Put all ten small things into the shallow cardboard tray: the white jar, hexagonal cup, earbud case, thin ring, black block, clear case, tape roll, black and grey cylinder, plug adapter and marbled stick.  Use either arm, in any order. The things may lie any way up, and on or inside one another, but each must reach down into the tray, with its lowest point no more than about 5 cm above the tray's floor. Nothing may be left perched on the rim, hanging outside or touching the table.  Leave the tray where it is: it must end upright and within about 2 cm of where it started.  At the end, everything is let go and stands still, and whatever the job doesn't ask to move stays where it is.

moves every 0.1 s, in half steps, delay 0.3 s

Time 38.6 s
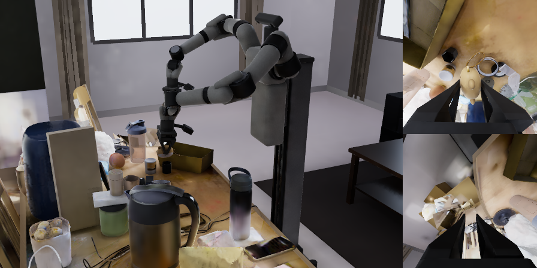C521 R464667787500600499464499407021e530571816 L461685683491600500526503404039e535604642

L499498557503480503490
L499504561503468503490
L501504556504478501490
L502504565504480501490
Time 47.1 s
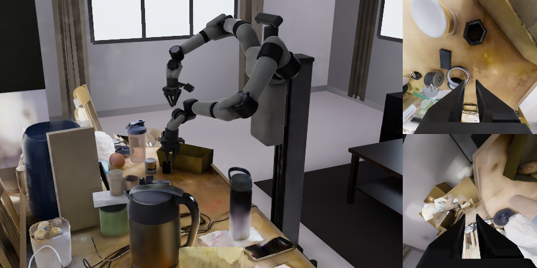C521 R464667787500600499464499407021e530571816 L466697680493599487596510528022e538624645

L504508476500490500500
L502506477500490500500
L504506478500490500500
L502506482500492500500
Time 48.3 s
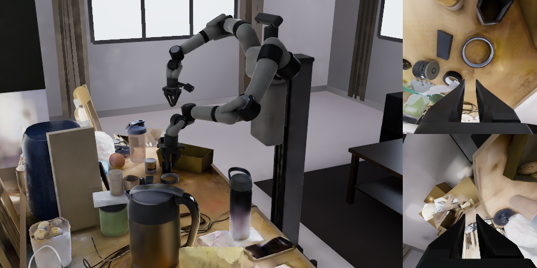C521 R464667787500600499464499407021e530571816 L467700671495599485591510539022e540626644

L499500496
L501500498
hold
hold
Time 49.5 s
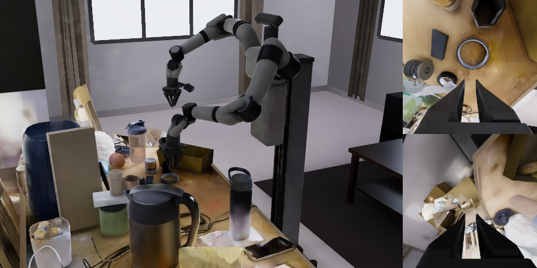C521 R464667787500600499464499407021e530571816 L470701674497599489589508544022e541628644

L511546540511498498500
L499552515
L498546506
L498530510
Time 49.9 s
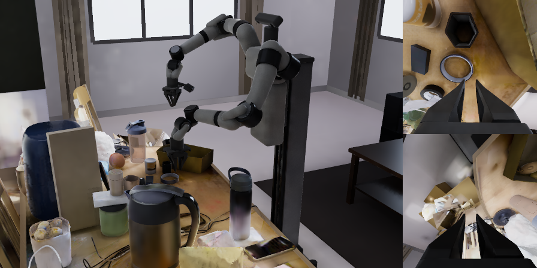C521 R464667787500600499464499407021e530571816 L474708683501600499588500547022e542634647

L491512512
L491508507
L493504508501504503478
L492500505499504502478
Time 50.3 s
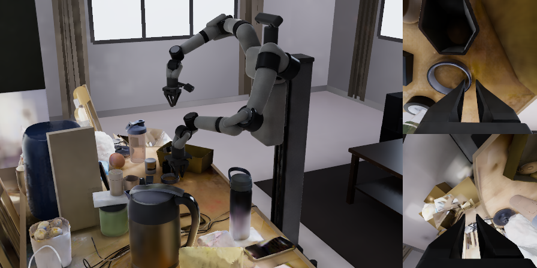C521 R464667787500600499464499407021e530571816 L475716684502600500588498548022e544639649

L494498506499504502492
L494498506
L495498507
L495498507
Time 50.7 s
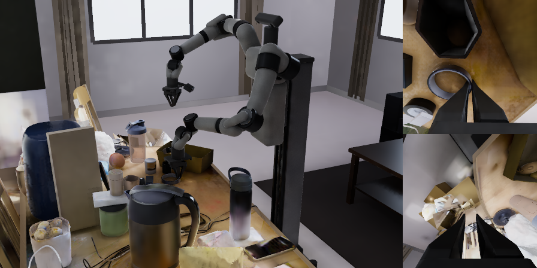C521 R464667787500600499464499407021e530571816 L475717684501600501588498548005e544640650

L496486505
L497476503
L501462503
L504450508
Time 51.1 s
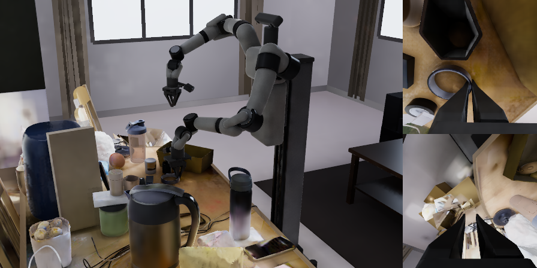C521 R464667787500600499464499407021e530571816 L474717684501600500588499547005e543639650

L507438511
L511428521
L507452515
L505484504
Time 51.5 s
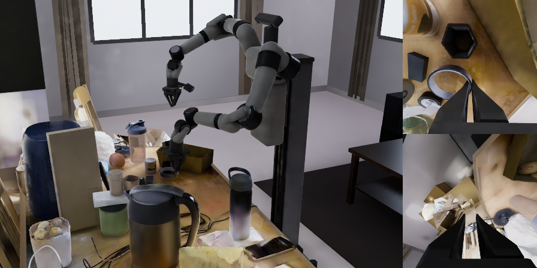C521 R464667787500600499464499407021e530571816 L473709686499600500588501547005e542636649

L511504498
L511506498
L511506498
L511506498
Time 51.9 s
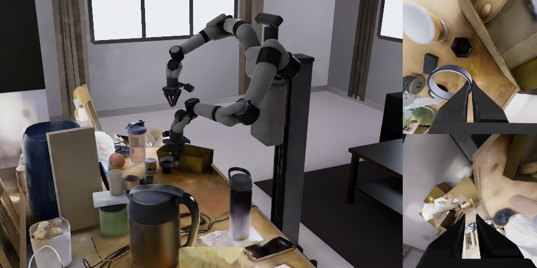C521 R464667787500600499464499407021e530571816 L472700689498600500589502546005e540631647

L510504497
L507504498
L504502501
hold
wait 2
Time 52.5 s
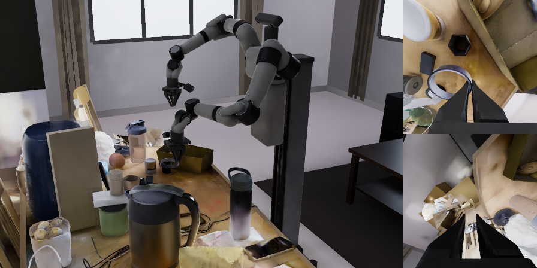C521 R464667787500600499464499407021e530571816 L474701688499600500589500546005e540631647

hold
L516478533500510500496
L531456567501522498496
L525446577502526501496
L510446567502522505496
L515456563501520503496
L510472542501514503496
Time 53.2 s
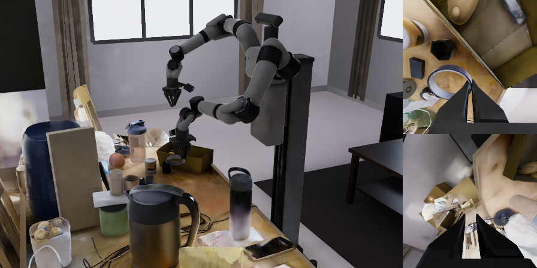C521 R464667787500600499464499407021e530571816 L480698695503600500592497539005e539629647

L508474548501514503496
L516476555501516503496
L523472572502522501496
L509476550503514503496
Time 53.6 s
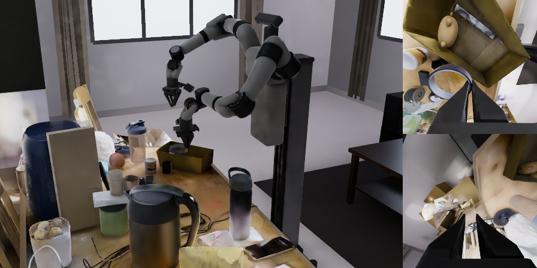C521 R464667787500600499464499407021e530571816 L484692705503600500596497528005e535624650

L504510536501512503496
L506544532501514503496e500522519
L507554532501516503496
L503556522501508503496
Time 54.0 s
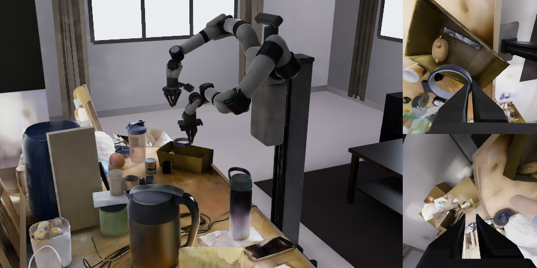C521 R464667787500600499464499407021e530571816 L488689715503600501598497518005e532623653

L491556512501504504496
L492554505
L491540507
L488530509502502507496
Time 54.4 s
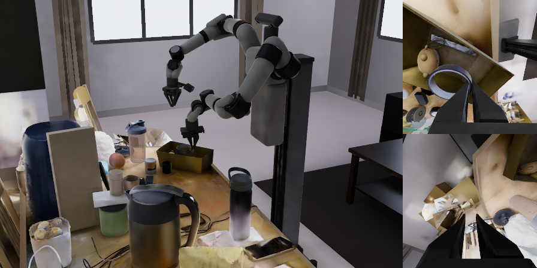C521 R464667787500600499464499407021e530571816 L490700719504600501599495512005e533628656

L488524509502502507496
L487518506
L485514505
L485508507501502504496
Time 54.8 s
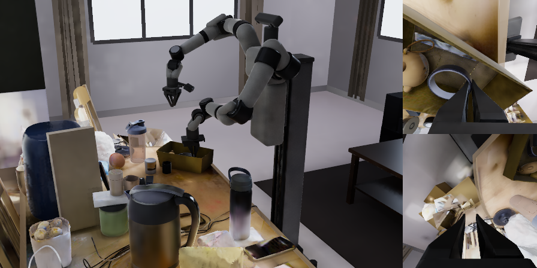C521 R464667787500600499464499407021e530571816 L491709719505600501599495511005e535634658

L485504507501502504496
L482502508502502507496
L485504507502502507496
L483506505502502507496
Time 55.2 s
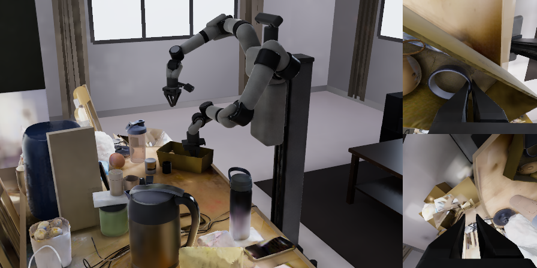C521 R464667787500600499464499407021e530571816 L491713719505600500599495511005e536636659

L482506504500502506496
L482502504
L483496505502502507514
L483494505502502505510
